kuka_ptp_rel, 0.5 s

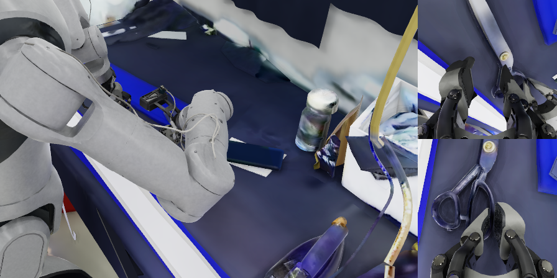R joints -38 -57 19 -84 -51 -47 30, 361 8 32, -9 69 -72, 99 13 0, 5. L joints -12 -55 44 -121 -127 8 46, 309 122 55, 26 -14 -96, 85 -44 29, 31. Camera -190 -849 865, 50 60 -63, 77 -63 1

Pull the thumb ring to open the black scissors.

R: PTP_REL {A1 8.81, A2 -13.95, A3 -7.90, A4 16.77, A5 -3.01, A6 -7.04, A7 -7.91}
R: GRIP(0.0)
L: PTP_REL {A1 0.91, A2 -1.08, A3 -0.43, A4 0.40, A5 -0.45, A6 -0.96, A7 0.84}
L: GRIP(30.8)
